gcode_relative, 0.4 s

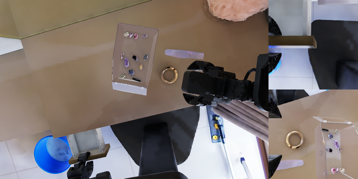R 189 -157 140, 6 40 -92, 93 -35 -9, 71. L -67 275 -31, 8 0 -100, -100 -5 -8, 32. Camera 294 -64 855, -13 10 -99, -21 -98 -8

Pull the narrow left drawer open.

T1 G91 G1 X0.0 Y0.0 Z0.0 A0.0 B0.0 C0.0 S71.7
T2 G91 G1 X-56.6 Y-3.2 Z1.8 A0.4 B0.4 C-0.1 S28.1
